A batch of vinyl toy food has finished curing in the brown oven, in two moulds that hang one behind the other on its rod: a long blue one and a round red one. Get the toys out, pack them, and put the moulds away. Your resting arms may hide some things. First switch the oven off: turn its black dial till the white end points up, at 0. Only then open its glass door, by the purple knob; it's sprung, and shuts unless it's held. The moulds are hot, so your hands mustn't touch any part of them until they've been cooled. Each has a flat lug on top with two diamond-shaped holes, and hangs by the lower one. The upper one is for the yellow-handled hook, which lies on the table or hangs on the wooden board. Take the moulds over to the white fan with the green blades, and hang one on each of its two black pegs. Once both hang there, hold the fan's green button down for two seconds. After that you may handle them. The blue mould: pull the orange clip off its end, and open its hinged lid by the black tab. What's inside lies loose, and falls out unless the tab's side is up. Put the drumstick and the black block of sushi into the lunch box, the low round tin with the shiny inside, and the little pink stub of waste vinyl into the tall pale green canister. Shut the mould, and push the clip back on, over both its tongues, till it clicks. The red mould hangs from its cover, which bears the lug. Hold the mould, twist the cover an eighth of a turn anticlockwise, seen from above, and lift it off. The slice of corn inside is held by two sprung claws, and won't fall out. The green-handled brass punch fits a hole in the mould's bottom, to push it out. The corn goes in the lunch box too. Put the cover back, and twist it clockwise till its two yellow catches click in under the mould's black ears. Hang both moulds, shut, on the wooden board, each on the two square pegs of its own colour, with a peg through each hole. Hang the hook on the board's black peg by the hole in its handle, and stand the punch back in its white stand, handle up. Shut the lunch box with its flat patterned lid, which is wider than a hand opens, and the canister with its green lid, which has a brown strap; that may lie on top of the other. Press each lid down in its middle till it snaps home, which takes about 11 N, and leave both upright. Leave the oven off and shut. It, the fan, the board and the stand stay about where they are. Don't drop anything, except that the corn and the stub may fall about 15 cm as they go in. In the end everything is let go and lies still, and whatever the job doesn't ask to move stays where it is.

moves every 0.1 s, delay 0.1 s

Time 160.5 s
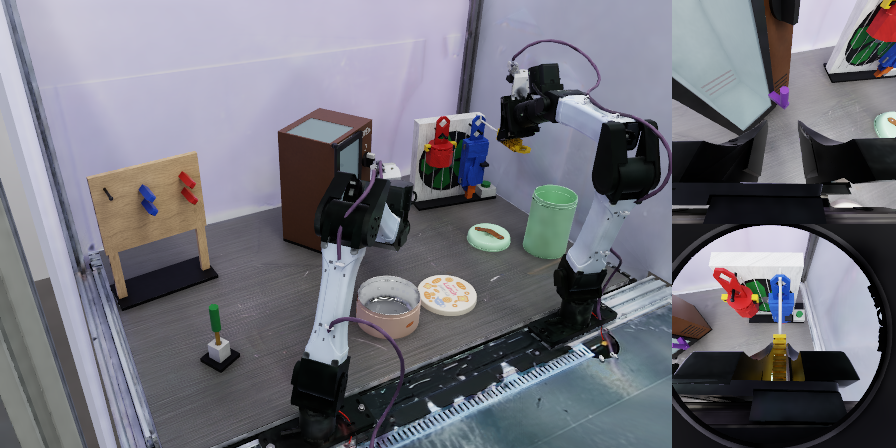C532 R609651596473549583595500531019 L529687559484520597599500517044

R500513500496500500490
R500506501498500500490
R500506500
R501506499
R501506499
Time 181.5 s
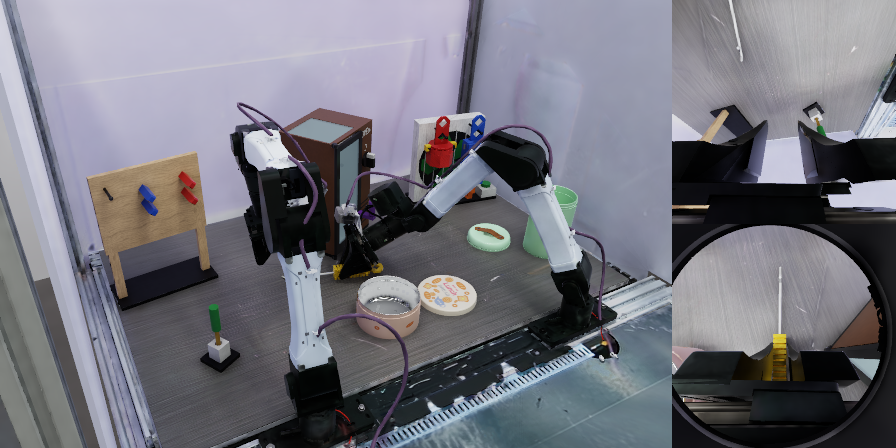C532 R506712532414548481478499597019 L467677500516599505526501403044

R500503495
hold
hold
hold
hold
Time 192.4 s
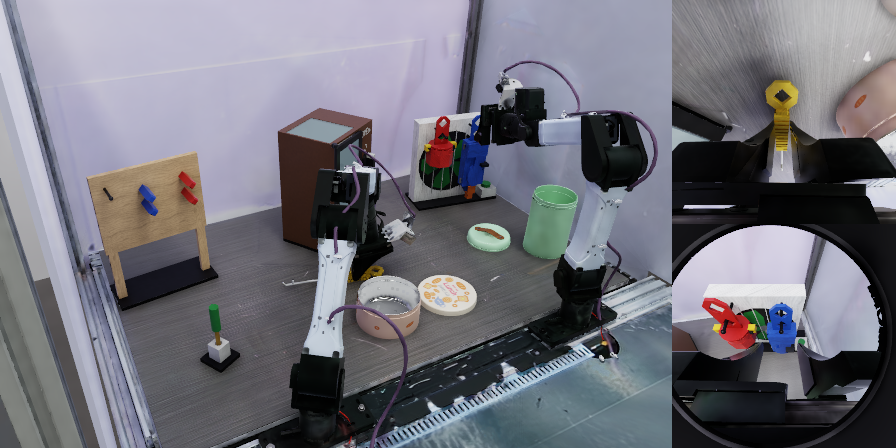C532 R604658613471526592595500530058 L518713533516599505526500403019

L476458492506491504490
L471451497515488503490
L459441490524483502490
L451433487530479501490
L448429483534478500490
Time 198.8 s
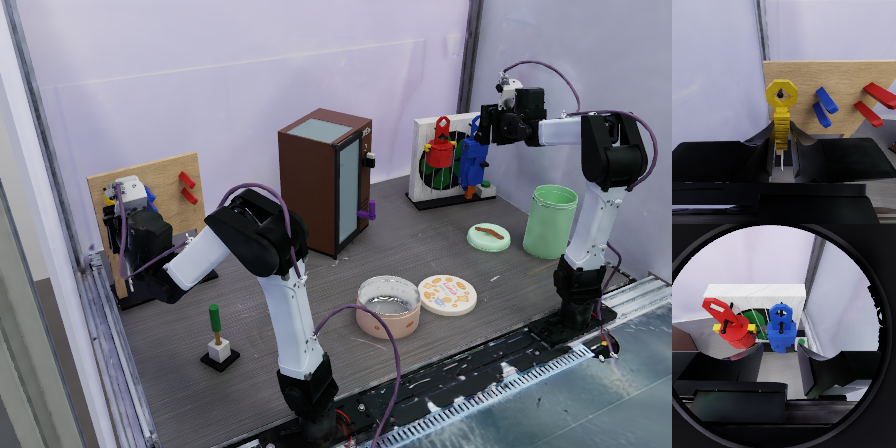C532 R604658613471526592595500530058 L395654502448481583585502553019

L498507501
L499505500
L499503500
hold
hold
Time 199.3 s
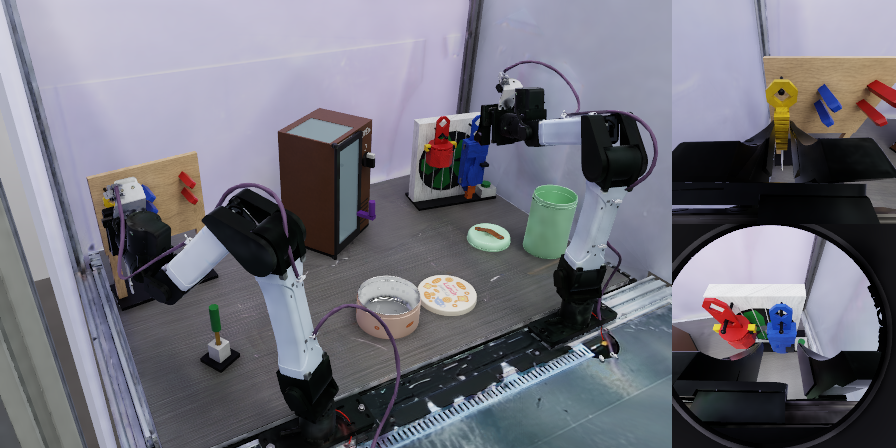C532 R604658613471526592595500530058 L395655503448482583585501553019

hold
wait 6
L500501500
L499501501
L499502501
hold
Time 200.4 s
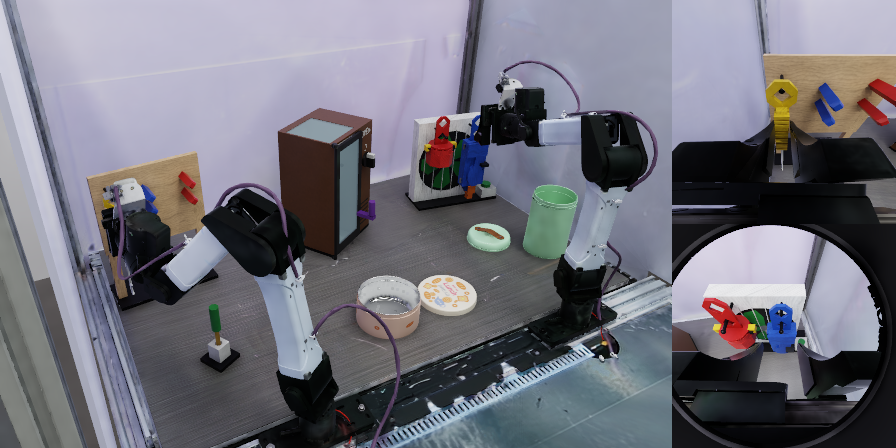C532 R604658613471526592595500530058 L394656503448483583585501553019

hold
L500498499
L500497499
L501497500
L501497500
L501497500
L500498499
L501498500
L501498500
L501498500
L500498499
L500498499
hold
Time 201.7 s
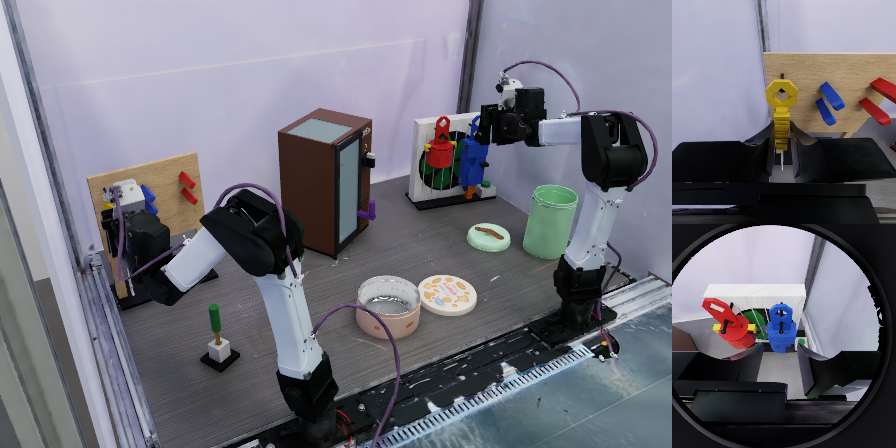C532 R604658613471526592595500530058 L394657503448483583585501553019

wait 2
L501499501
L500498503
L499498504500501501490
L497497505
L496498506
L495500508
L495505508500502499490
L496508508
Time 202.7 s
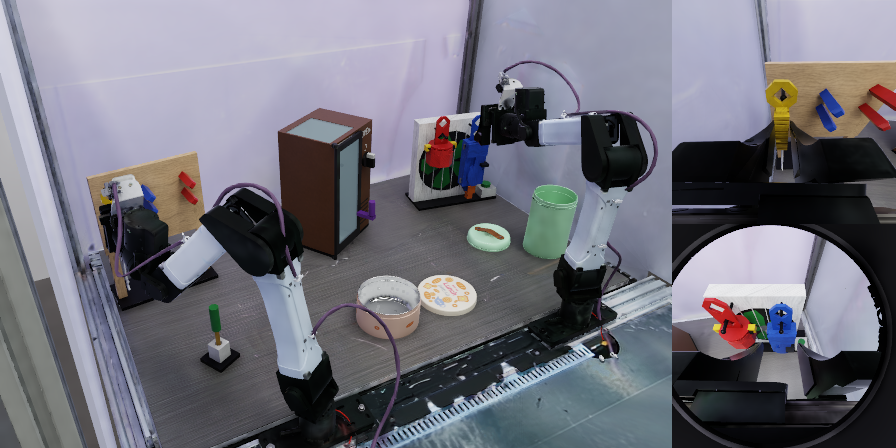C532 R604658613471526592595500530058 L393654504448480583585502553019

L498508507
L499507505
L501504505
L501504504
L501504504
L501504504
L501503503
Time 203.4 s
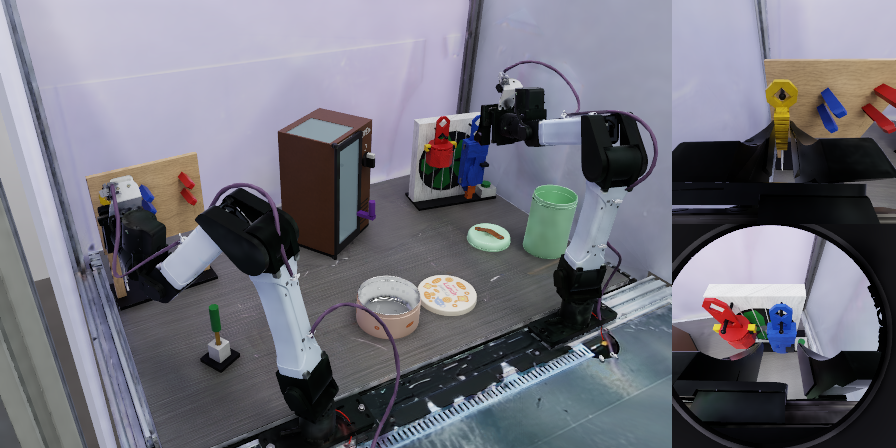C532 R604658613471526592595500530058 L392655505448481583585502553019

L500502502
hold
hold
hold
hold
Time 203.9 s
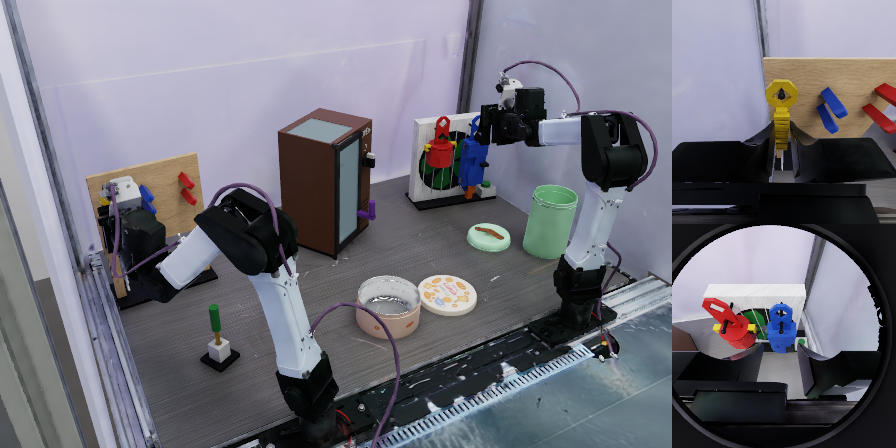C532 R604658613471526592595500530058 L392656505449481584585501553019

R496498504 L499499502
R491496508501499500500 L497498504500500501490
R488495517 L495498508
R488493526 L493501511500501500490
R486494532500499500500 L492502512
R485499531 L492505511
R488503526 L495508507499501499490
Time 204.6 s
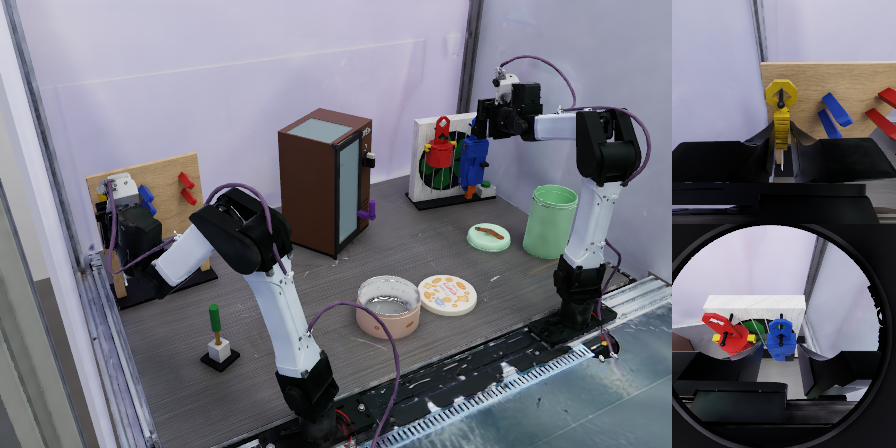C532 R602655619471525592595500530058 L390655509450480584586502551019

R489504523 L498510503
R490506519 L500508500499500498528
R489506516498500499500 L500504499499500499528
R494505512 L500502499499499499526
R498503510 L501503499
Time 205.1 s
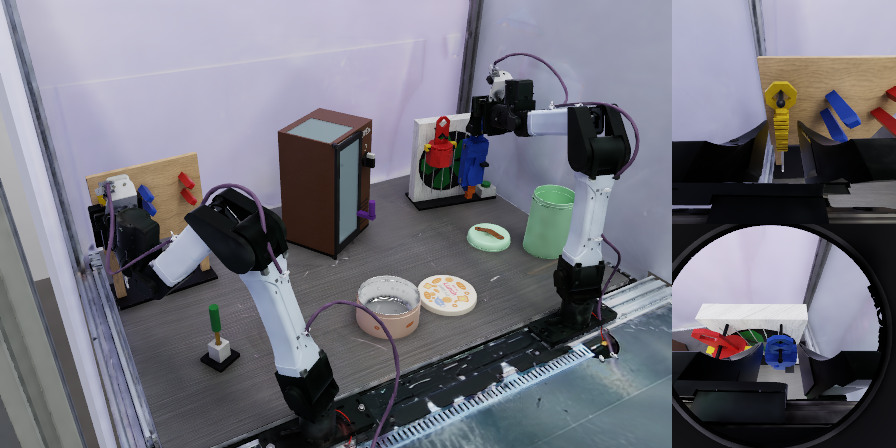C532 R600656625470526592595500531058 L389657510451481585586501551044

R500502508 L500503499
R500502508 L501503499
R498502507 L507506489499501499500
R498502507 L514508479499502498500
R497502507 L522510467499502498500
R498502507 L529506459
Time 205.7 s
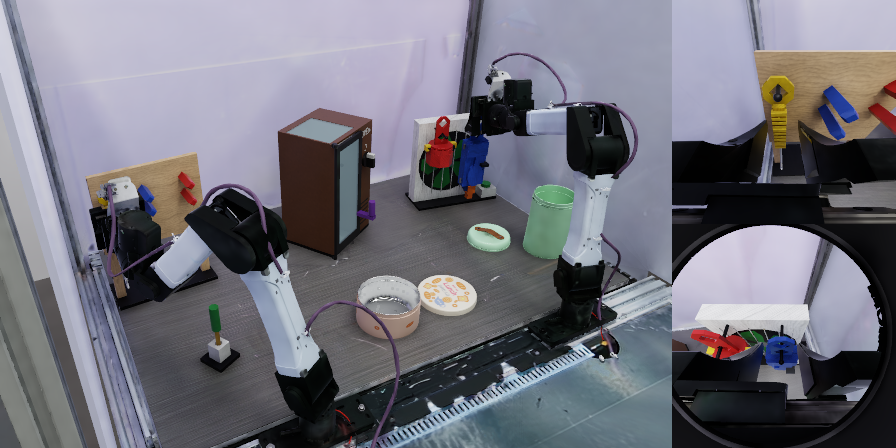C532 R600657625470526592595500531058 L391660509451483586587500549045

R498502506 L526496457
R499503504 L525491461
R500502502 L517491472
L511496479501499501500
L504498492
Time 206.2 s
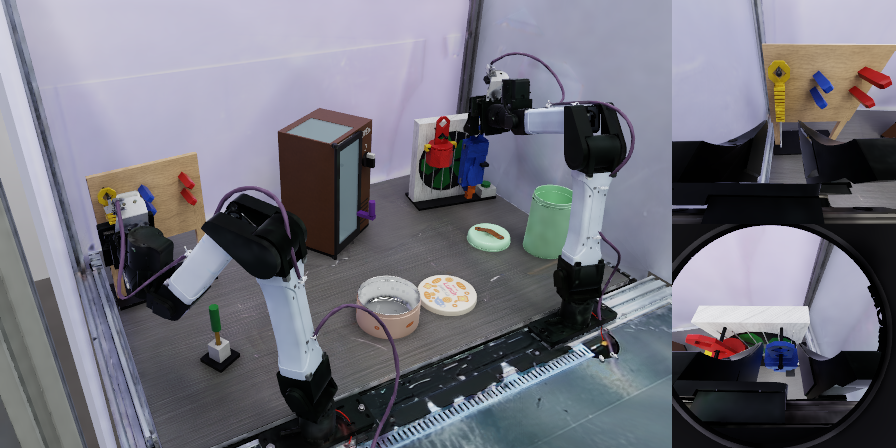C532 R599657627470527591595500531058 L398658496452481586587501549045

L501501499
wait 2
L500502498
L500502498
L500502498
L500502498
L500501498
hold
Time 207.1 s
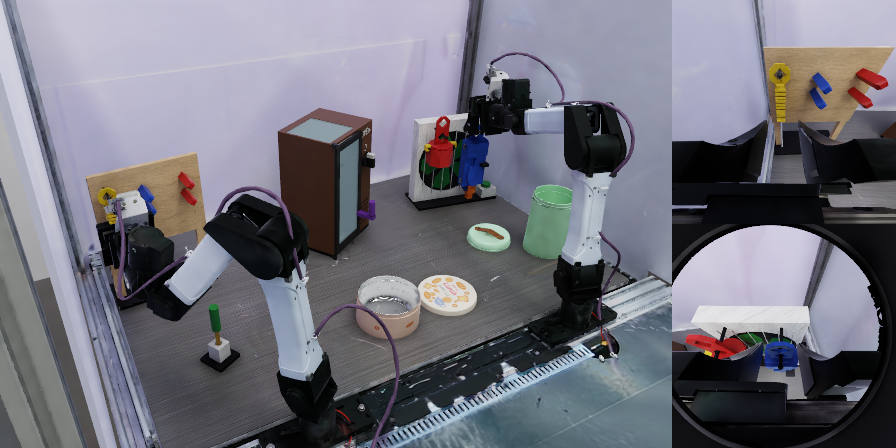C532 R599657627470527591595500531058 L398658496451481585587501550045

hold
hold
L500502499
L500503500
L500503500
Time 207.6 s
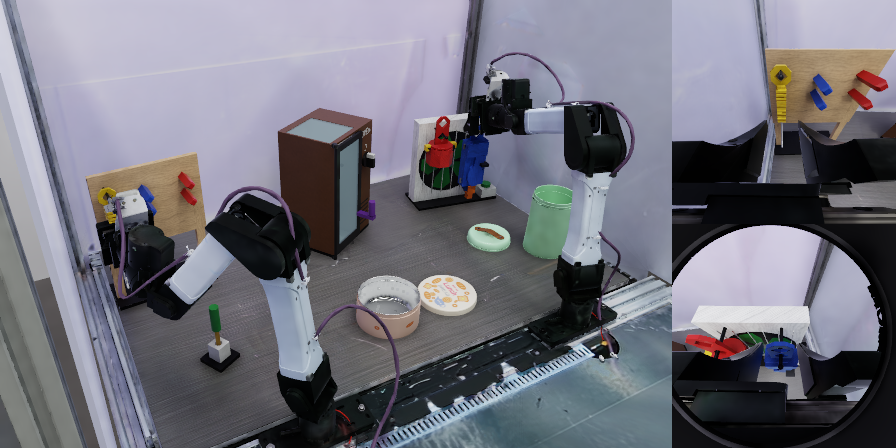C532 R599657627470527591595500531058 L398657495451481585586501550045

R500499500500501500460 L500503500
R500499500500501500460 L500503500
R500499500500501500460 L500503500
R500500500500500500463 L500503500
R500500500500500500463 L500502500
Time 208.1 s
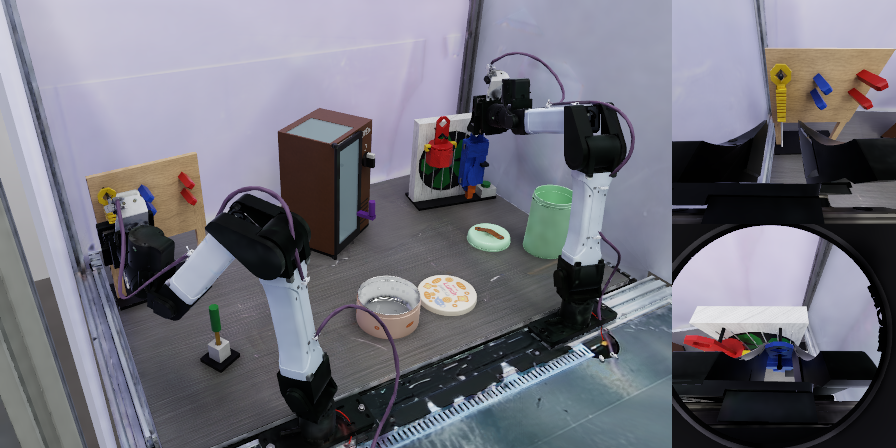C532 R600657627471527592595500530038 L398657495451481585586501550045

R500500500500500500463
R500496499
R501493498
R501493496
R501494495
R502493494
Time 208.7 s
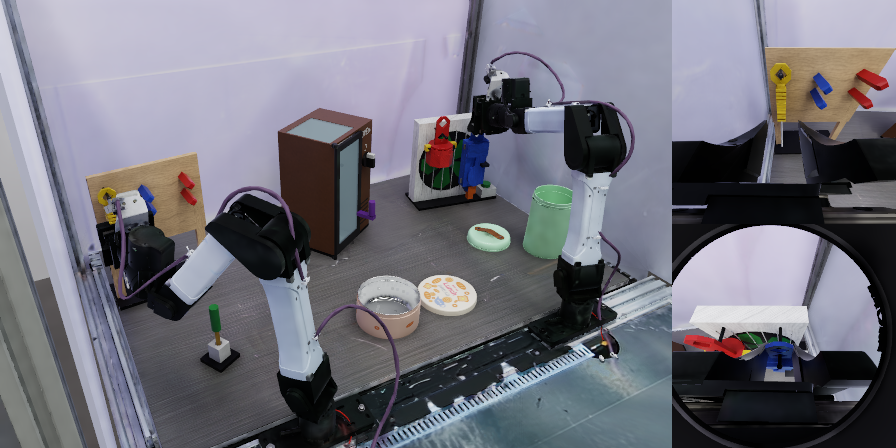C532 R600657627471528591595500530038 L398657495451481585586501550045

R502492492
R502492492
R502492492
R502492492
R502492492
R502493493
R501493495
R500493498
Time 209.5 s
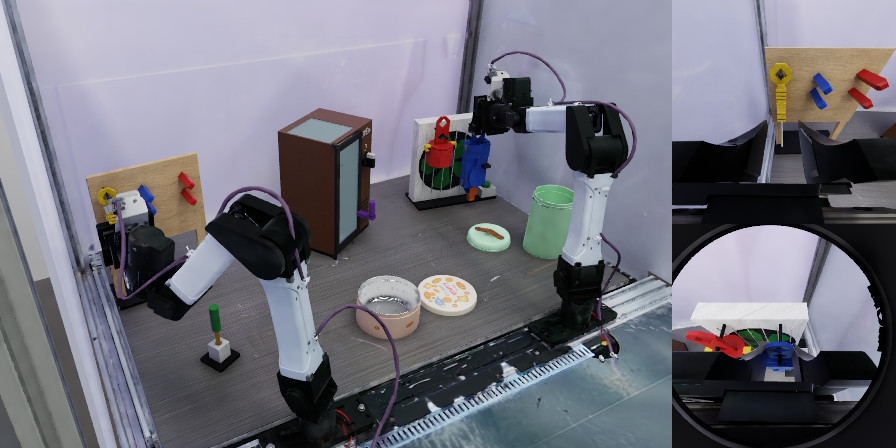C532 R600657625471530591595500530038 L398657495451481585586501550045

R499493500503500501490
R499494502
R499495502
R499494503
R499495502
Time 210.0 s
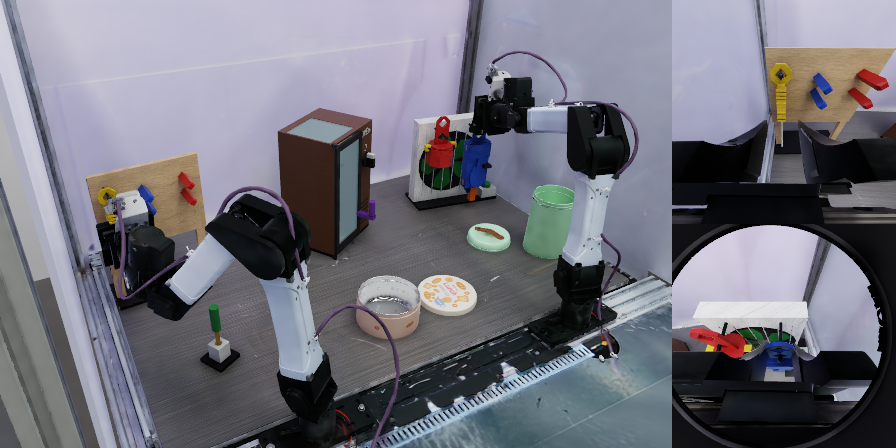C532 R600657625471529591595500530038 L398657495451481585586501550045

R500496502
R500498501
hold
hold
hold
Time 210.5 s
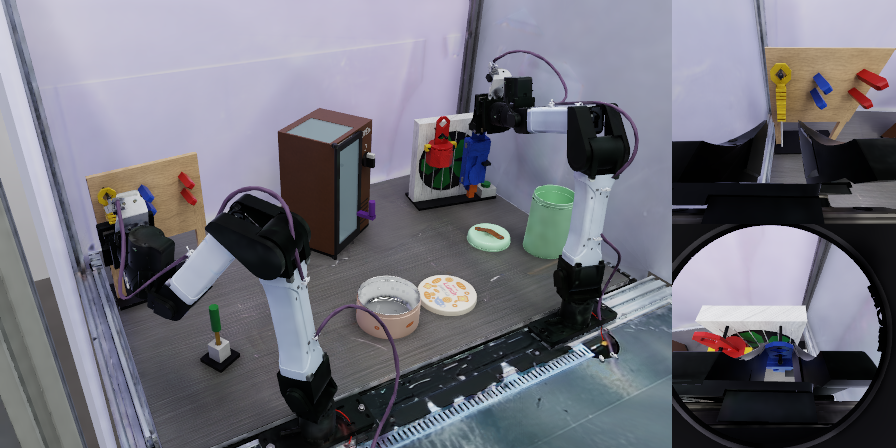C532 R600655625471527592595500530038 L398657495451481585586501550045

hold
R501501498
R502501497
R503501492
R503500489
R503498486
R503496486
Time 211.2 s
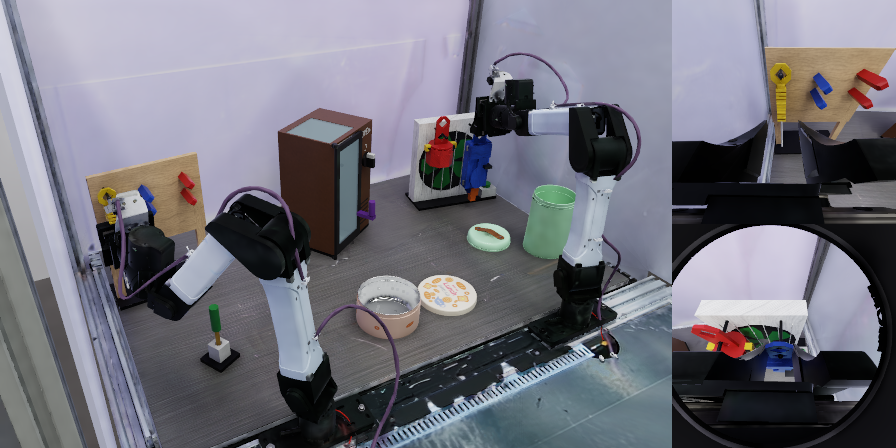C532 R601657623471528592595500530038 L398657495451481585586501550045

R502496489
R501496492
R501498496
R500501498
R500504499
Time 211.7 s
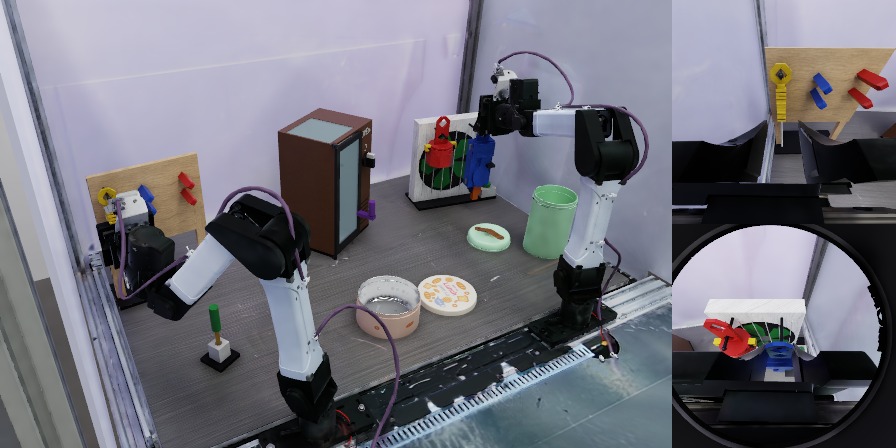C532 R602654619471526592595500530038 L398657495451481585586501550045

R499505499
R499505499
R499505499
R499505499
R499504500
R499504500
R499504499
R499504500
R499503500
R500503500
R500502500
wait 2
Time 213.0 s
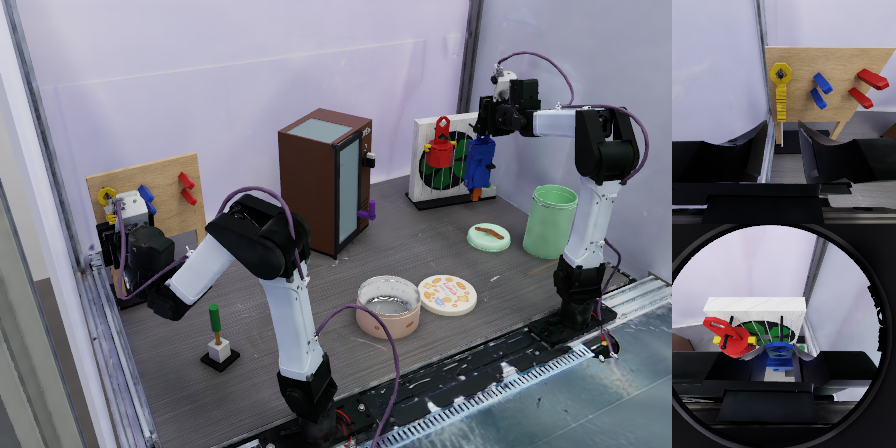C532 R602655619471527592595500530038 L398658495451482585586501550045

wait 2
R501508490496501501490
R503516479493502501490
R502507466488505506490 L517509502497505500500
R501491457485508511490 L534517503495510499500
R494470454482512518490 L556523503493515498492
R487460453479515523490 L572515504493519501492
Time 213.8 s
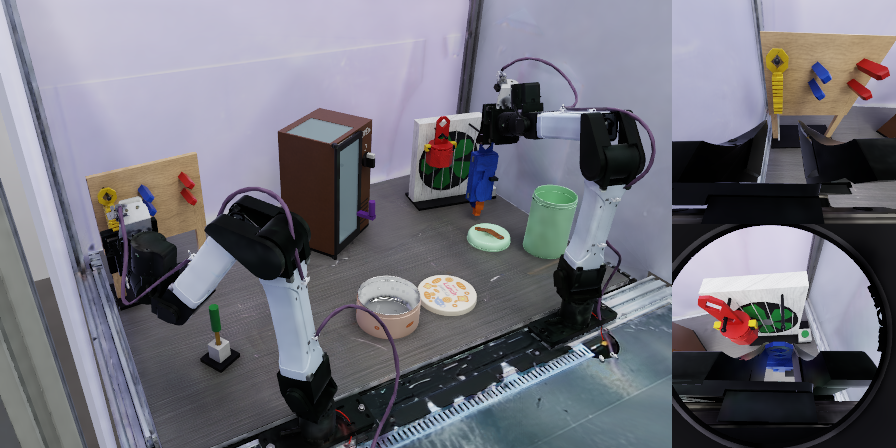C532 R603659610473538589596508526038 L402664495452487587588497548044

R481462457476515523490 L580504504493520504494
R481472459474515521490 L582501504494520505500
R483488455471514516490 L580507503493519503500
R484499452468513511490 L577514502492519501500
R483509450466511505490 L575518501491518500500
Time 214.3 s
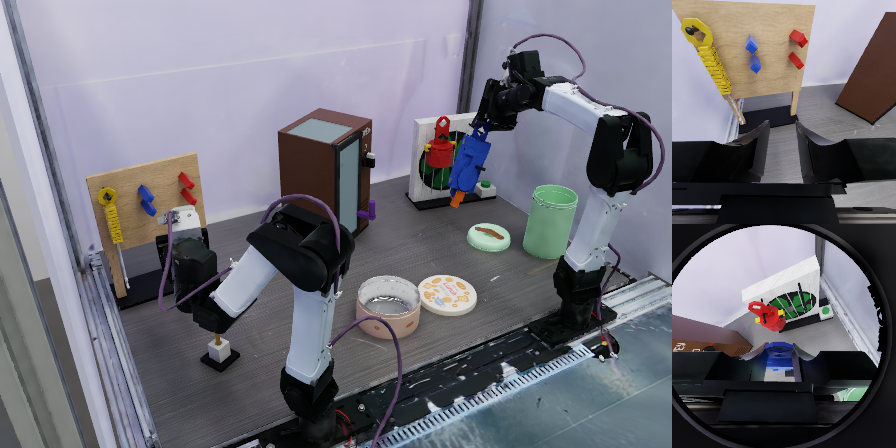C532 R594644596473551582593535509038 L431668496472493596596500528038

R482517450465509501490 L573520500491517499500
R481530449463507496490 L571521499490515499500
R481538446462505493490 L567523498489512499500
R480541446461504493490 L565523498489511499500
R479540446461504495490 L563525498489511499500
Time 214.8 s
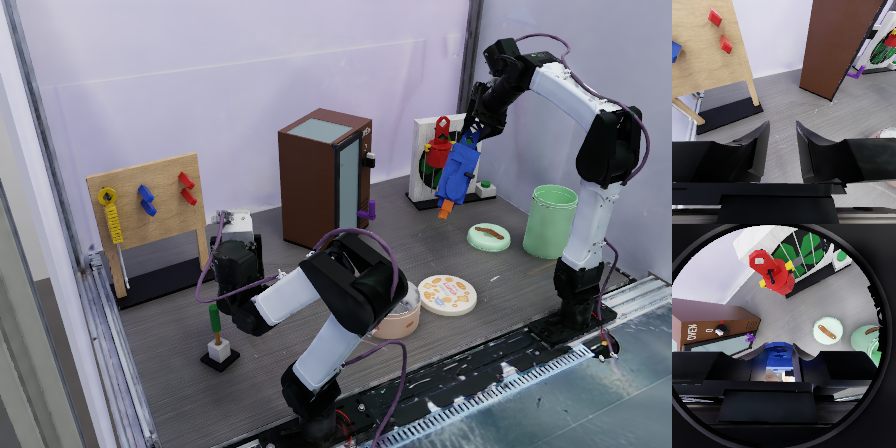C532 R584646580475576561593537492038 L459672496494501600600501506038

R485546447460506495490 L561525498489510500500
R490552446459508495490 L559524498489509501500
R500553450460511496490 L558519500491508502500
R506552454461514497490 L556514501493507503500
R512553455463516498490 L556507505495507502500
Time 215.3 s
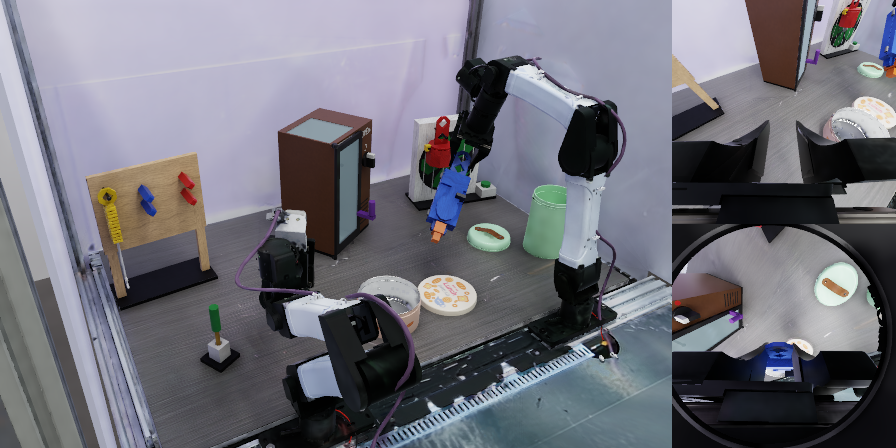C532 R578661567481594529593527474038 L487675497515507599599503485038

R514552457465517500490 L556499508497507501500
R519553457465518500490 L558494509500508500500
R521549458466519500490 L559487510503508499500
R519539461471516501490 L563483511504510498500
R517531464474513500490 L566477512506511496500
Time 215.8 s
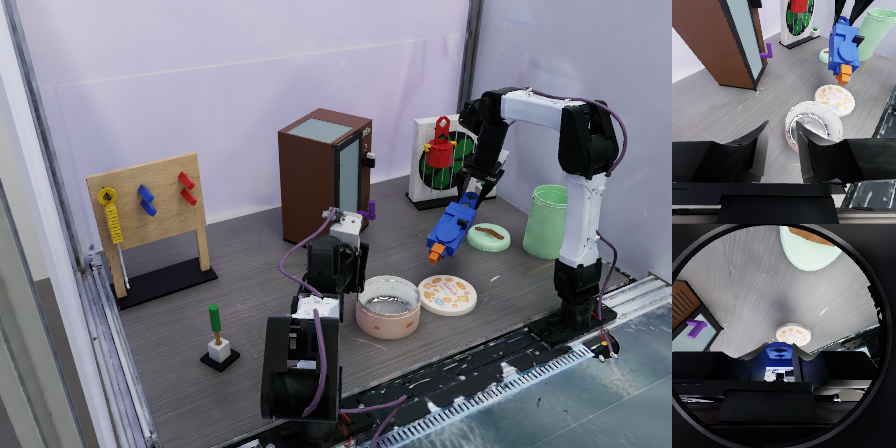C532 R584681556485599498585512449038 L516680497536515592593503463038

R512518470480508500490 L567476513505512495500
R509508475485505500490 L568477512505512495500
R506502478488502500490 L559482509503511496500
R505500478488502499490 L551485507503510496500
R504499477488501499490 L533486506503507497500
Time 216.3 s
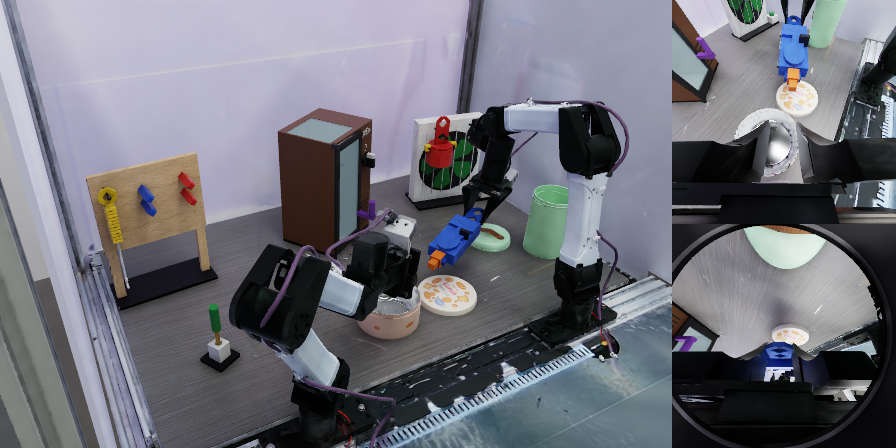C532 R587688554484598490581508441038 L543685496555523580582501443038

R504499477488501499490 L522488505502505497500
R504499477488501499490 L512484506504502497500
R504499477488501499490 L509479506505501496500
R505499477488501499490 L507478507506500496500
R505499479489501498490 L507477507506500496500
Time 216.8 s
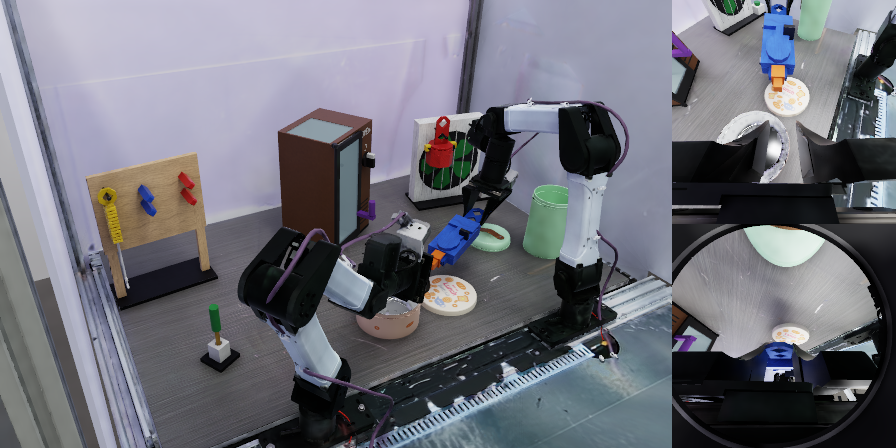C532 R587688553483598489580507441038 L548688496558527577580500439038

R505498483491501498490 L507477507506500496500
R504498488494501498490 L507477507506500496500
R503499493496501498490 L505480507505500496500
R503500497 L502486505504500497500
L500494502
